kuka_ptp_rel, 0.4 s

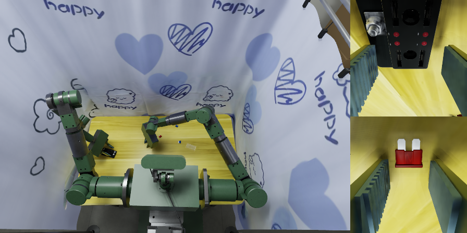R joints -147 -121 155 -77 -36 -47 -38, 343 163 15, -13 24 -96, -87 -50 -1, 31. L joints -51 83 -75 128 -48 35 -15, 280 403 33, -9 -41 -91, 97 -23 1, 50. Camera -158 -47 1252, 50 2 -86, 3 -100 -1

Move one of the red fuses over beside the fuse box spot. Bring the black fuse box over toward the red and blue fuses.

R: PTP_REL {A1 -0.48, A2 0.14, A3 0.06, A4 0.44, A5 0.23, A6 -0.30, A7 -0.75}
R: GRIP(6.9)
L: PTP_REL {A1 0.40, A2 -0.41, A3 -0.39, A4 0.10, A5 -0.40, A6 -0.71, A7 0.56}
L: GRIP(13.5)
